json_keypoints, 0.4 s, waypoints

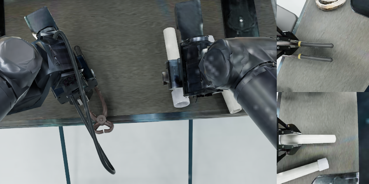R 543 -96 36, 33 10 -94, 6 -99 -8, 26. L 510 108 49, 8 -6 -99, 42 -90 9, 9. Camera 142 11 925, 39 -2 -92, -6 -100 0
{"right": {"points": [503.4, -107.0, 148.8, 541.4, -72.6, 37.9, 544.3, -118.6, 34.3]}, "left": {"points": [500.6, 115.9, 168.9, 516.1, 95.5, 50.7, 504.0, 121.4, 48.2]}}

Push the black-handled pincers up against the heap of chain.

{"right": {"points": [484.7, -113.7, 151.5, 533.9, -89.8, 44.2, 543.3, -107.3, 46.5]}, "left": {"points": [511.3, 127.8, 177.8, 520.9, 109.1, 59.2, 523.6, 128.9, 58.0]}}
